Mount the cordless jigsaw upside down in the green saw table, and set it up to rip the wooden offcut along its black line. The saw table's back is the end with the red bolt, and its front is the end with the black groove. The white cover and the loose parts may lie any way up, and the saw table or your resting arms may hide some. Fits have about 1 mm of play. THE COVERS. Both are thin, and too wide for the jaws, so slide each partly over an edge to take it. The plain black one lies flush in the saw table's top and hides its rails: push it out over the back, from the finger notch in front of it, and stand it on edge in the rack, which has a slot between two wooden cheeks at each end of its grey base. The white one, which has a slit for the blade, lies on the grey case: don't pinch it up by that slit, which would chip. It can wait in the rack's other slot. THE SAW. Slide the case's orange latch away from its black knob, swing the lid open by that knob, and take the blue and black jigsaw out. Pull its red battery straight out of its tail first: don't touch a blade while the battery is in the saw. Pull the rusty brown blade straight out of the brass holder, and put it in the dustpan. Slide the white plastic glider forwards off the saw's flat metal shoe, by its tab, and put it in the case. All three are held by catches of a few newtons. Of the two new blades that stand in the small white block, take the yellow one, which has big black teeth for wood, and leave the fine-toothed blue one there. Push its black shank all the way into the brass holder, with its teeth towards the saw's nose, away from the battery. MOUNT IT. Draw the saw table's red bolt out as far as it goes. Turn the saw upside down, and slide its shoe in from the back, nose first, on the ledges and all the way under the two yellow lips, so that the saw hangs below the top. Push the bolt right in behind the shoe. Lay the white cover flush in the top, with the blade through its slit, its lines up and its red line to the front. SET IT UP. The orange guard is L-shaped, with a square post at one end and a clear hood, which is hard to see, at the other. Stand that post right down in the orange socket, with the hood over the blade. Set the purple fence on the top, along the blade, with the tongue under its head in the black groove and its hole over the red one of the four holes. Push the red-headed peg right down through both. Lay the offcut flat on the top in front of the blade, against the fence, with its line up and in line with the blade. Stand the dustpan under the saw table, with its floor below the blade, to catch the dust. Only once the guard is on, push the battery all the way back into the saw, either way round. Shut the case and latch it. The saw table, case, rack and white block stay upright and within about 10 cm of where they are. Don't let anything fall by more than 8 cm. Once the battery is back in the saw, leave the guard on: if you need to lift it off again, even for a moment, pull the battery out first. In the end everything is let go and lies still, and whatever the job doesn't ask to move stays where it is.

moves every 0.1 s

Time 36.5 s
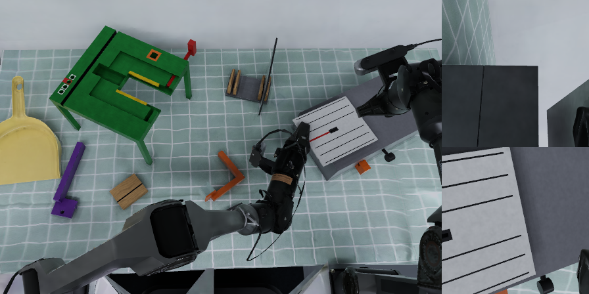C567 R591664342522592531592469525000 L553684341539506592504400505004

L502470500505499493497
L502471500505499493497
L502470500506499493497
L502472501505499494497
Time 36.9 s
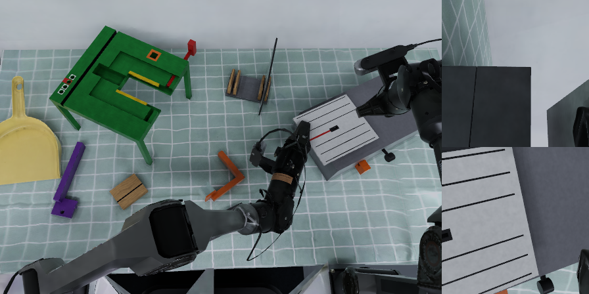C567 R591664342522592531592469525000 L553682341538504592502400504004

L502477500504500495497
L502485499503500497497
L502494499
hold
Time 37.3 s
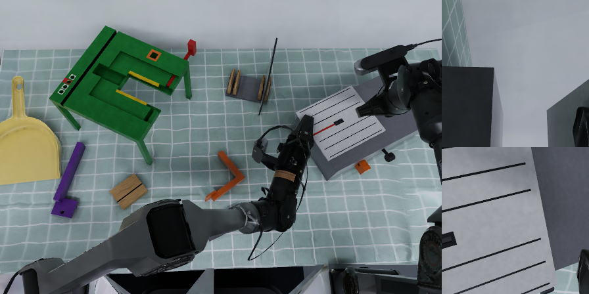C567 R591664342522592531592469525000 L554676341537500593498400500004

L501502498
L501503498
L501503499
L501503499
L501503499
L501503499
L500503499
L500503499
L500503500
L500503500
L499499507499502502497
L499495515498504504497
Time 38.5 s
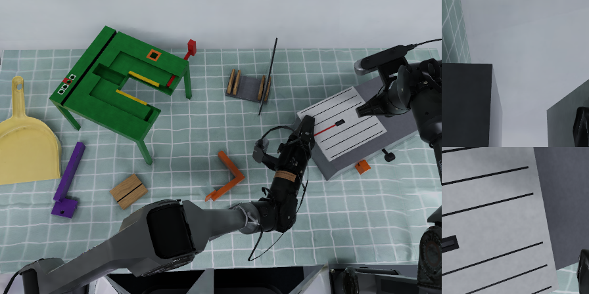C567 R591664342522592531592469525000 L554677341539500592499400501004

L498491524497507507497
L495483531496508508497
L491479534497509509497
L490478532497510510497
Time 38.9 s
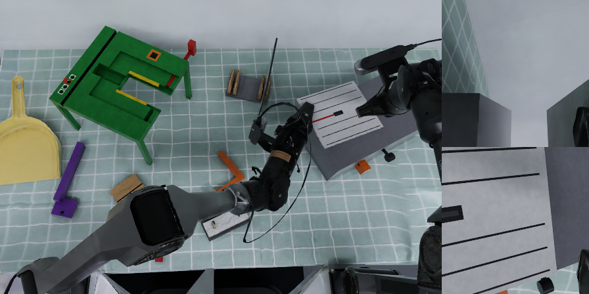C567 R591664342522592531592469525000 L554674349547508588507400505004

L488480528496511511497
L487481526496511513497
L483481524496511513497
L479482522497511513497
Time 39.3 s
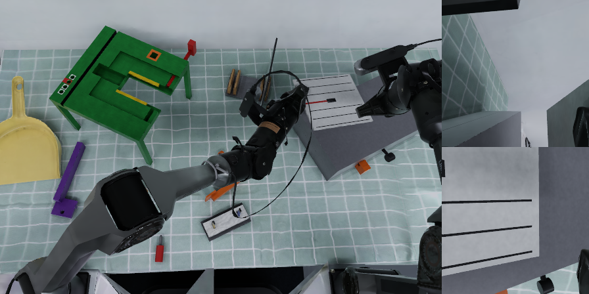C567 R591664342522592531592469525000 L550669357556519580521403509004

L476485521495511512497
L474487520493510510497
L477490519490508506497
L480491518488506501497
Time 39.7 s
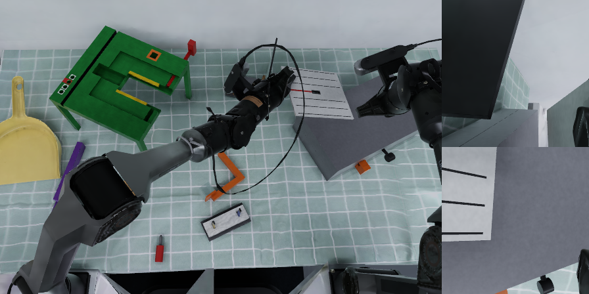C567 R591664342522592531592469525000 L543667362561531573532406513004

L479488519484505497497
L476484520482505495497
L473480518482506495497
L472477515484507494497
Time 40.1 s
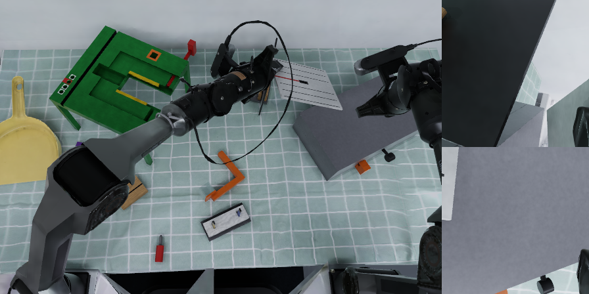C567 R591664342522592531592469525000 L535666369566544561531410531004

R509494507506500495520 L474474509486509493497
R518488514511499490520 L476471504488510493497
R528473526520496483514 L480466500491512492497
R535461534527493477500 L484461497493512490497
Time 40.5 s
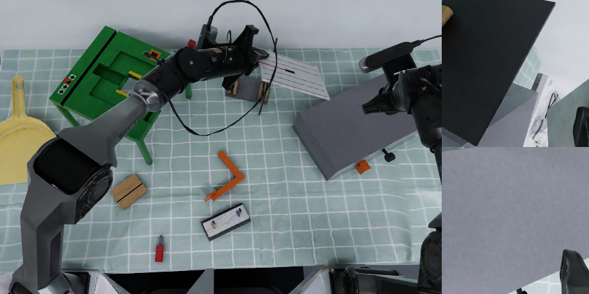C567 R595662345529587539589460523020 L528661371573548549530413540004

R528449539532488475500 L487458494495513489497
R518443540534484475500 L488457492497512488497
R496443536532476479500 L489457491499512488497
R478447532530471482500 L489456490500512488497
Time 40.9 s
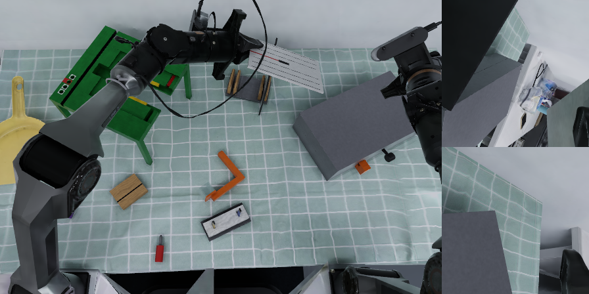C567 R602646357539558571572433515020 L524652370582543538527413541004

R466458522523470485500 L488455490501511488497
R462468514518472488500 L488455489501511488497
R446465503520465485500 L488455488502511488497
R429459497524457482500 L487455487502511488497
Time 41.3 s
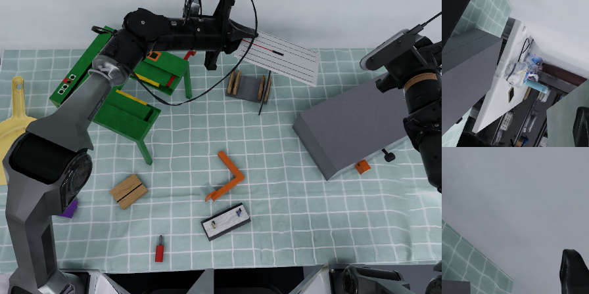C567 R589632362514531594553418519020 L520641368590534528521410538004

R420462486525454482500 L487455486503511487497
R419469477522456486500 L486455485504511487497
R423488466513459489500 L487469485504510488497
R425503459507460490500 L487483486504509489497
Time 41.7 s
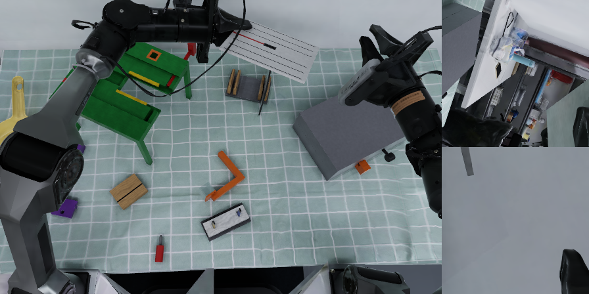C567 R564624355471510595530407519020 L516633365595524521516407534004

R432516454500463492500 L491503490503507491497
R438523451496465493500 L495518494501505494497
R453523456494471494500 L497512496501503495497
R464522461494477495500 L498503497500502496497
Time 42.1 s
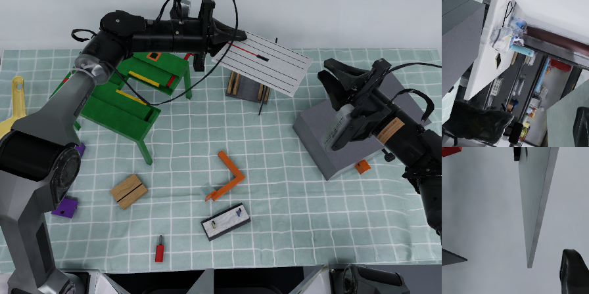C567 R546629340440516578514405529020 L515639364596521517515406532004

R479514476496486497500 L498495498500501496497
R489508487498493499500 L498492498499501495497
R496503496499497500500 L498492498499501495497
R498502498 L498492498499501496497
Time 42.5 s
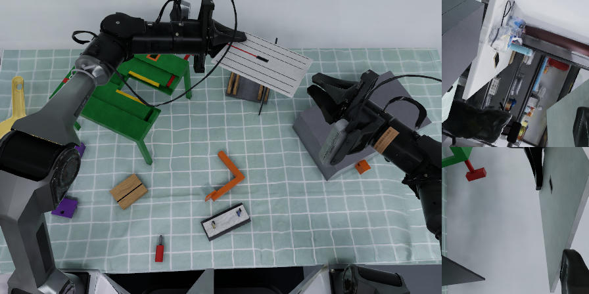C567 R542632336434518573509406532020 L515639364597519517513406532004

R498501498 L498493498500501497497
R498502499 L499495498
R499502499 L499496499
L500498499
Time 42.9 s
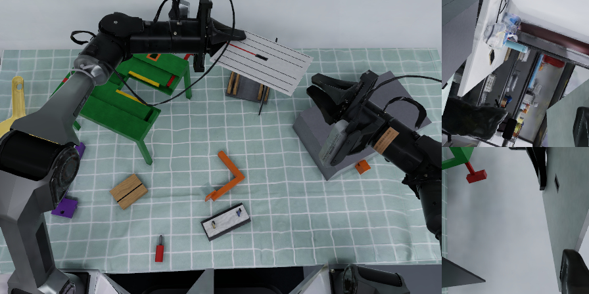C567 R542632336433518572509406532020 L515638363597517516511406532004

hold
hold
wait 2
R494502508
R488503515
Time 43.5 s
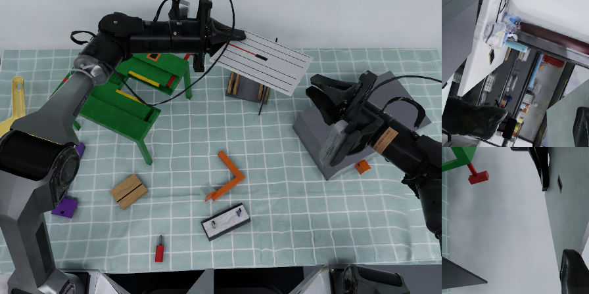C567 R542632336433519572509406533020 L515638363597517516511406532004

R485503520
R486499524
R488497522502502501500
R488497519 L503499497
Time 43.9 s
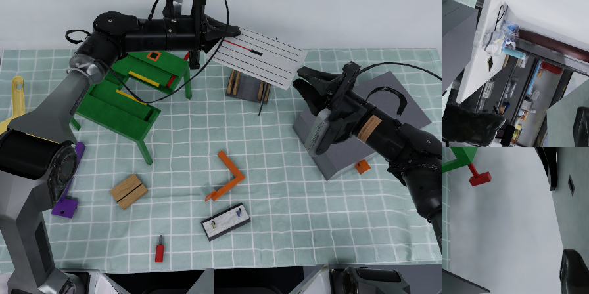C567 R537635342433520572509406534020 L512638366596518520510406533004

R491496513 L507498492500503500497
R493496508 L510498489500504499497
R494495504 L511498487500505499497
R494495503 L511498487500506499497
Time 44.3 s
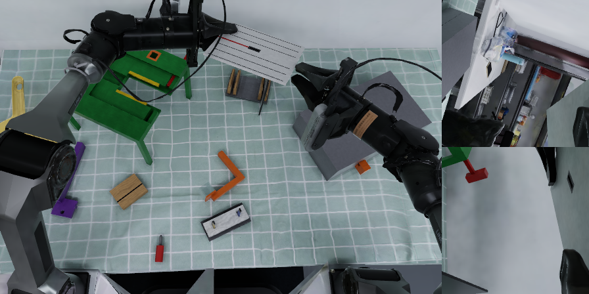C567 R536635344434520573510406534020 L511638368596518522510406533004

R494495503502499500480 L510498487500505499497
R494495503502499500480 L510498487500505499497
R494497502501498500493 L510497488499505499497
R493498501 L510496488498505499497
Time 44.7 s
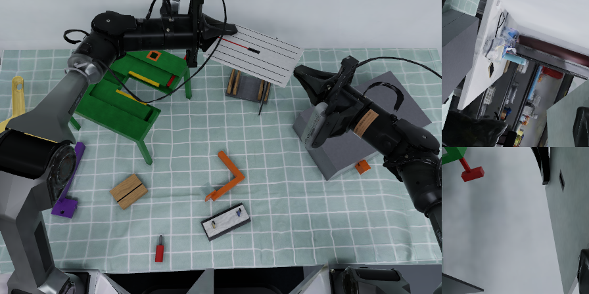C567 R537634344435519574510406533000 L511639368596518522511406531004

R494499501 L510497488498505499497
R493499501 L510497488499505499497
R493500501 L510497488499505499497
R493499501 L510497488499505499497
R493499501 L510497488499505499497
R494500501 L510497488499505499497
R493499501 L510497488499505499497
R493499501 L510497488499505499497
R494500501 L510497488499505499497
R493499501 L509497488499505499497
R493499501 L510497488499505499497
R493499501 L510497488499505499497
R493500501 L510497488499505499497
R493500501 L509497488499505499497
R493500500 L510497488499505499497
R500498494500498500532 L510497488499505499497
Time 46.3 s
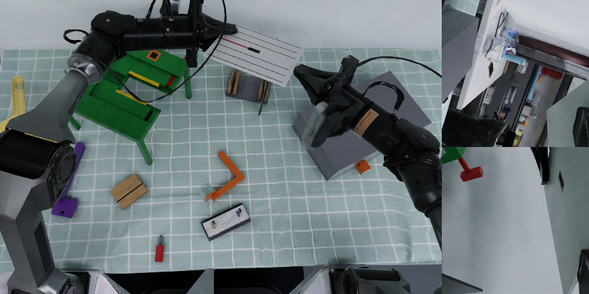C567 R537634344435518574510406532005 L511638367596518522511406532004

R508496487500498500532 L510497488499505499497
R513495480500498500523 L509497490499504499497
R517494477 L492498510500496500497
R512495483 L481500525501490500497
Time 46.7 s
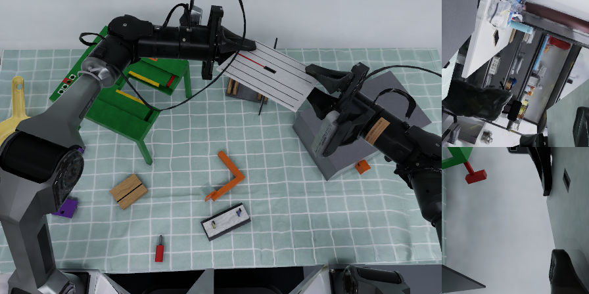C567 R540633339433519572509406533032 L519637358598517509513406532004

R506497490 L482501525501491501497
R503498495 L488502517500494501497
R502498497 L495502508500497501497
R502498498 L499504502
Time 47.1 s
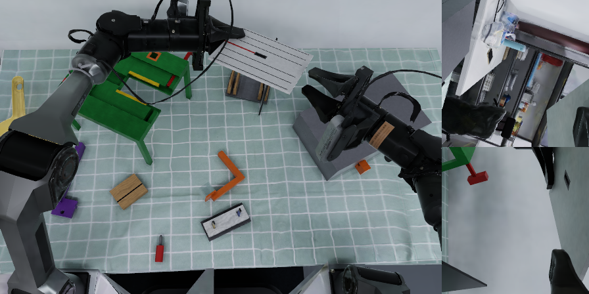C567 R540633338433519571509406533032 L514636363597517516511406532004

R502498498 L501504500
R502499498 L501504499
L501503499
L500503499
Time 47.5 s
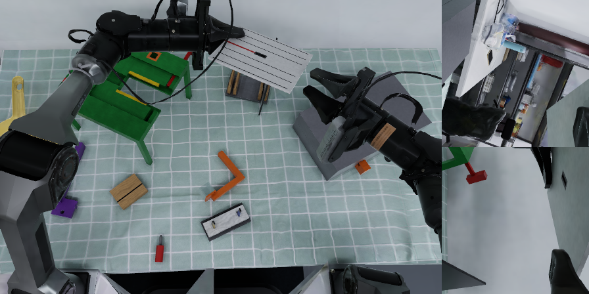C567 R541632337433518572509406533032 L514636364597517517511406532004

L500503499
L501502500
L501501500
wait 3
R494500505
R489500510
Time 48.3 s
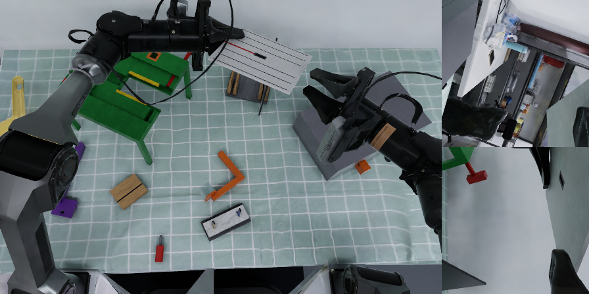C567 R540633337433519572509406533032 L514637364597517517511406532004

R488500514
R490499517
R492498517
R492499516
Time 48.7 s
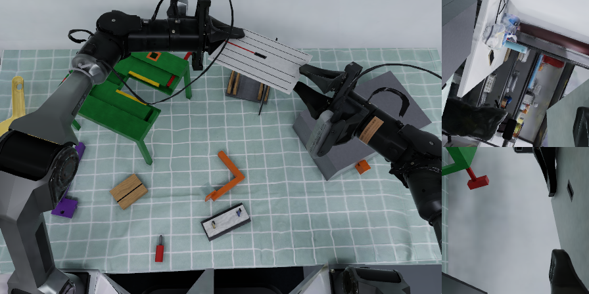C567 R536633340432519571509406534032 L514637364597517517511406532004

R492499516
R492499516
R495498513
R498498509
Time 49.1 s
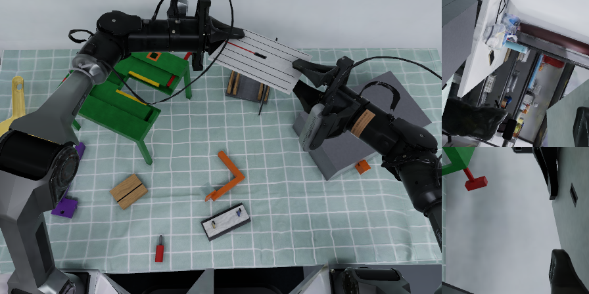C567 R534634343433519571509406534032 L514637364597517517511406532004

R500498507
R500498506
R500498506
R499498506
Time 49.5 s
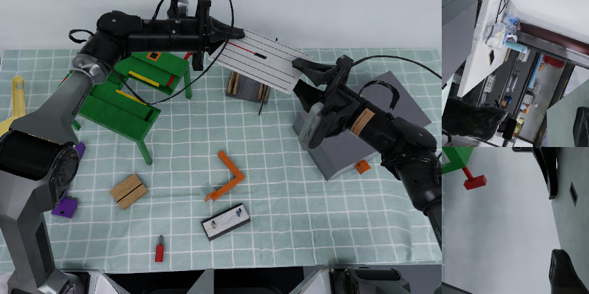C567 R534634344433519572509406533032 L514637364597517517511406532004

R500498505
R500498503
hold
hold
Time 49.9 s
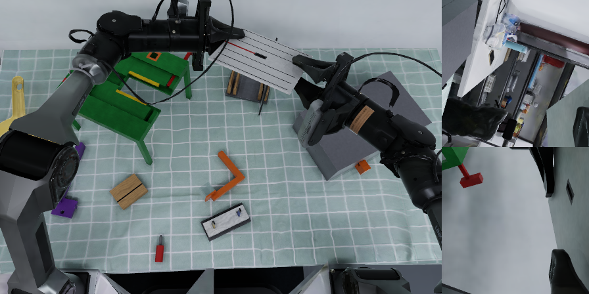C567 R534633345433519572509406533032 L514637364597517517511406532004

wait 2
R499499498
R499498496500500501500
R499499496
R500498496
R500499496
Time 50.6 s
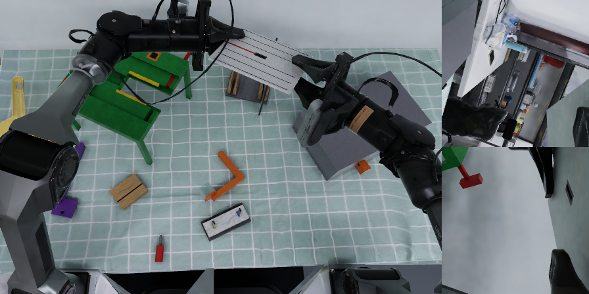C567 R534633345433518572509406533032 L514637364597517517511406532004

R500499496
R500499496500500501468
R500499496499500501468
R500500497499500501483
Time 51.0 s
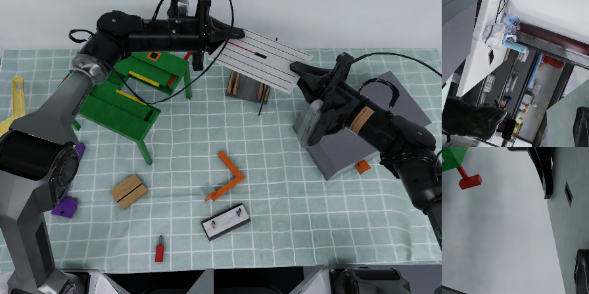C567 R534633344433518572510406533004 L514637364597517517511406532004

R499500498
R499500498
hold
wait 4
L499501500500500500523
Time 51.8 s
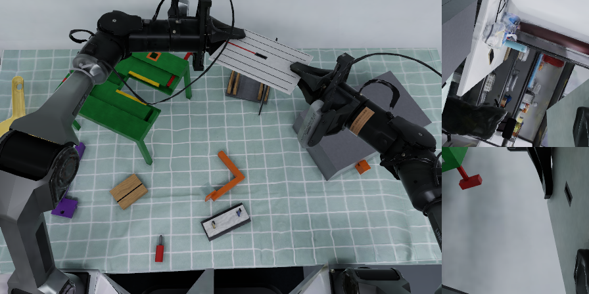C567 R534633344434518573511406533004 L514637363597517516511406532007

L499501500500500500523
L499501500500500500516
hold
hold
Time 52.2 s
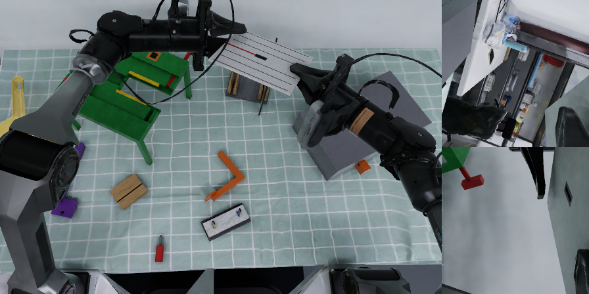C567 R534633344434519572510406534004 L514637363597517516511406532025

hold
L488498498
L477495497
L470492490501501501540
L466487485503501502540
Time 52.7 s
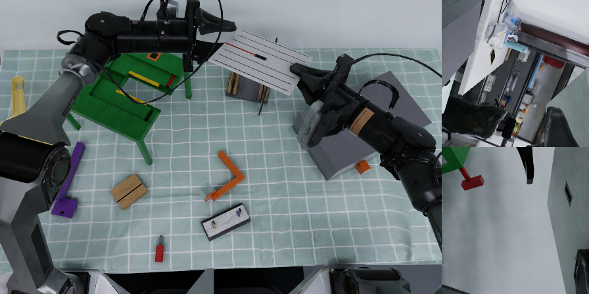C567 R534633344433519572510406534004 L508637362597518517512406533049

L478483463506504509540
L488481444507507516540
L490482430509508522528
L489484422510508524512
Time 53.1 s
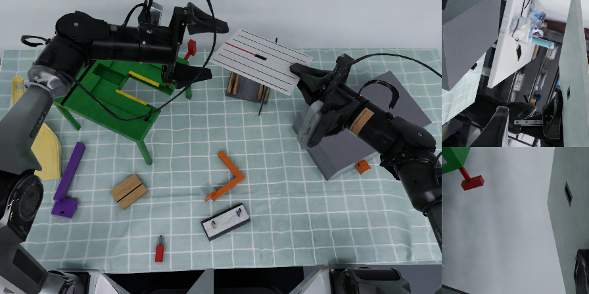C567 R534633344433519572510406534004 L502631350594530515525407526098

R488497506504498501498 L481491421511506525500
R477494511507495502498 L473496424512504526500
R458493519512493503498 L469507427511503526500
R445494526516492505498 L468515428510503526500
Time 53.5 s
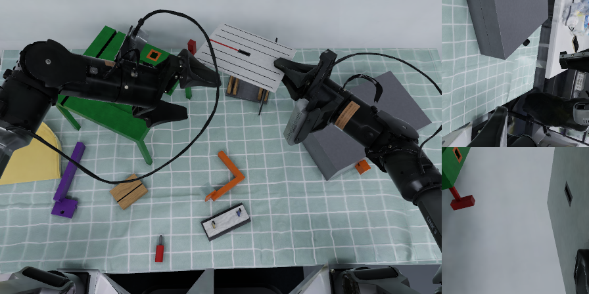C567 R524632346428511568510404526004 L494629321582556514555417510099

R435500528517494504498 L471527430508505525500
R433506529517497503498 L474535432506507524500
R433517524515501500498 L473542438505508523500
R434524520513503497498 L470545442505508522500
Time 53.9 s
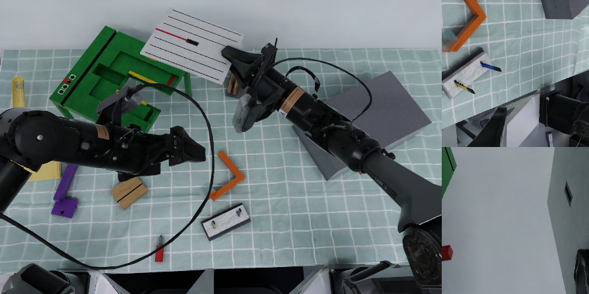C567 R501636354424499565510401511004 L486640297566575511575434498099

R437534512511505494498 L464547448507509521500
R439540507510506492498 L460547452509509520500
R445544501508507490498 L456546461512510520500
R451545497507507488498 L454545467513510519500
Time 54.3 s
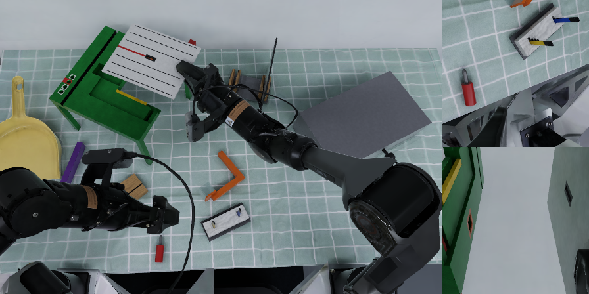C567 R480651354427501568499400501004 L472656279548587510587454482099

R464539497505506490498 L460538479513508515500
R474533498504504493498 L466530487511506511500
R483528502503502497498 L481516496508503506500
R488526505503502500498 L492506501505501502500
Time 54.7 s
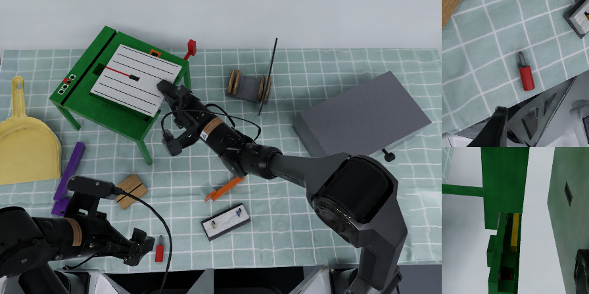C567 R471663352429506571490400499004 L462665274538592514590467471099

R493515505 L498500503503499500500
R498505504 L500499504
R498497501 L500499504
R498495501 L501499503
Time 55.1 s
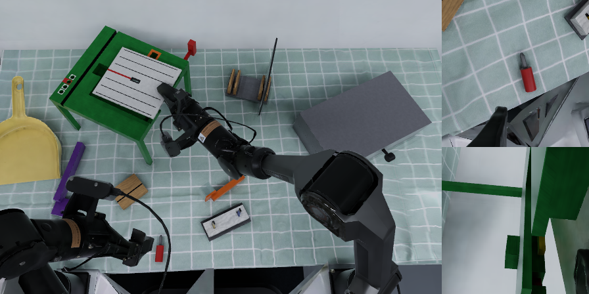C567 R471668353431506572490400498004 L462665274538591516590468471099

R498496501 L501499503
R499496501 L500500502
R499497501
hold
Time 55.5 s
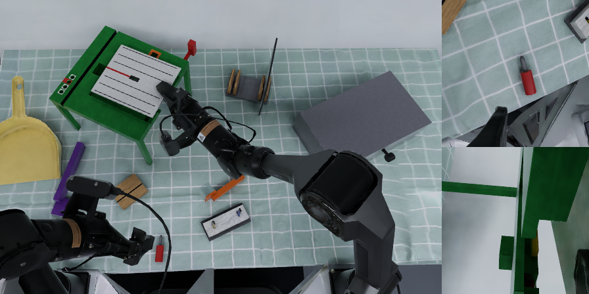C567 R470667354431504572491400497004 L462665274538591517590468471099

hold
hold
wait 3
R500505498
R499510497
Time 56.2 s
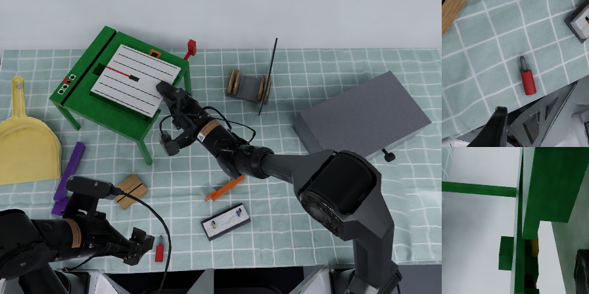C567 R470667354431503572492400497004 L462665274538591517590468471099

R499513497
R500515497
R501511498
R501508498
